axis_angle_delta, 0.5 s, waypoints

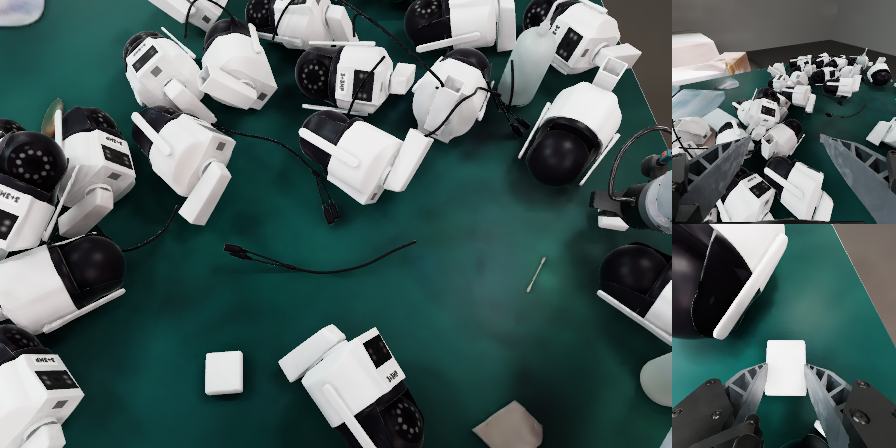R 449 -531 39, 38 -12 -92, -29 -96 0, 35. L 262 403 312, 77 -31 -55, -39 -92 -3, 83. Camera 95 -36 816, 44 -5 -90, -11 -99 0

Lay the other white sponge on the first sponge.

right position: -2.8 0.6 6.8; rotation: -0.35 -0.79 -0.51 0.4; gripper: 0.0
left gripper: 8.3
